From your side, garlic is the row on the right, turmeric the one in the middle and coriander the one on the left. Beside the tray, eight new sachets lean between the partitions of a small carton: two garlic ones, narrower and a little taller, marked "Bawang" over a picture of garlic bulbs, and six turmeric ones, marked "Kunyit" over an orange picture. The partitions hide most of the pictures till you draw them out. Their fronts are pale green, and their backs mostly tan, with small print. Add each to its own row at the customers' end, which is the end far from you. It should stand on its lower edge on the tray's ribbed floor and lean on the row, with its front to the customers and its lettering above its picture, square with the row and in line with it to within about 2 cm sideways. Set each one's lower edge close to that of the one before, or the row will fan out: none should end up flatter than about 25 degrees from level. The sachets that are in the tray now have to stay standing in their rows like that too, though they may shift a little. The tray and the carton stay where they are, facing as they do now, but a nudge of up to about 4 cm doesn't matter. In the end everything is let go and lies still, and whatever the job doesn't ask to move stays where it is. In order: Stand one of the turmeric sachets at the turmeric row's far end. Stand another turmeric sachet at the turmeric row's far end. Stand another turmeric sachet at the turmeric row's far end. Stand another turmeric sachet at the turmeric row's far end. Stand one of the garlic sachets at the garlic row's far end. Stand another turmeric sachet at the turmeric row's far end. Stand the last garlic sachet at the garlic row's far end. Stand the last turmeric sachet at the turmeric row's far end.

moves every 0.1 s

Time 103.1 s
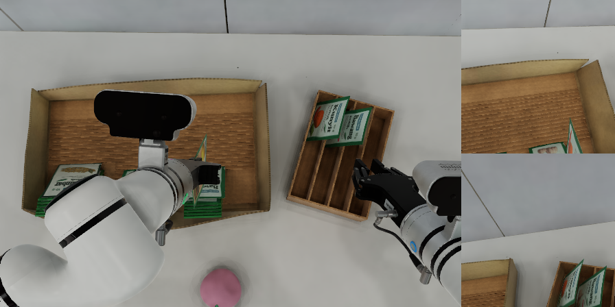C577 R547674289477574563595530499023e580634192 L484668288510593534598497480002e432607235

R522530515492530527500 L472499495507537531500
R510529518495519518500e496501501 L472499496504537531500e501491505
R498525520498508509500e502497509 L471501496502537531500e502493503
R497511514500502503500 L472507495500536532500
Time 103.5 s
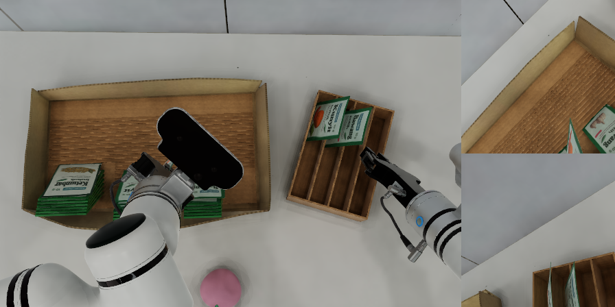C577 R551686295476573564583549474023e577635191 L473669286489591540564538433002e433603237

R499500507 L472510495498536533500
R499496503 L475519499495535533500
R500498502e512495501 L478528501493533532500
R500498502e514494501 L490532502496519518500
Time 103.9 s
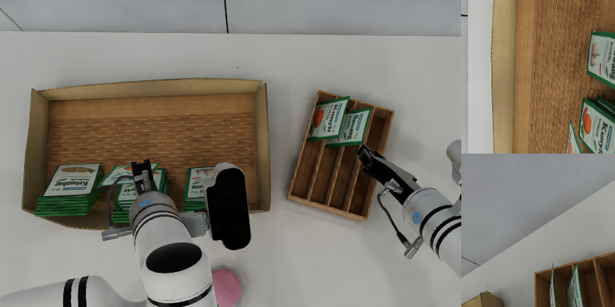C577 R550686296476573564582550474023e579634192 L463678286470584545505549413002e437601238

R504497503 L499531504499505504500
R502498502 L499519503
R499498501 L499507499e500509496
R499498501 Le500506497
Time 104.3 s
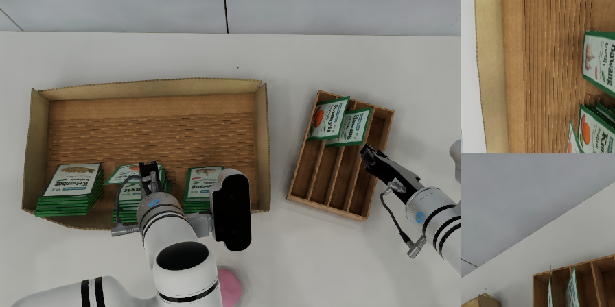C577 R551686296476573564583550474023e581634192 L463684287470584546502548413002e438605237

R499498502 L498501499
R499498502 L498500500
R499498502
R499498501 L498500500
R499498501 L498500500
R499499501
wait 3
R498506508 L499509501
R496514514 L500517502
